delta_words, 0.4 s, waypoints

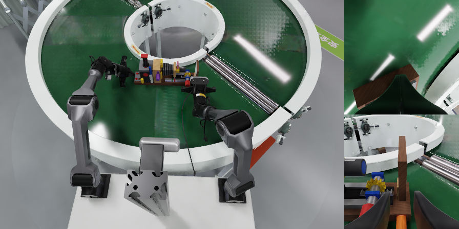R 130 826 634, 1 28 96, 100 0 -1, 28. L -212 890 723, 49 78 38, 5 -46 88, 0. Camera 921, 1 88 47, 100 -1 0

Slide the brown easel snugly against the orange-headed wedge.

R right 1 up 3 away 6 tipaway 2 open 1 L right 11 up 25 near 8 tipnear 1 cw 1 tipright 3
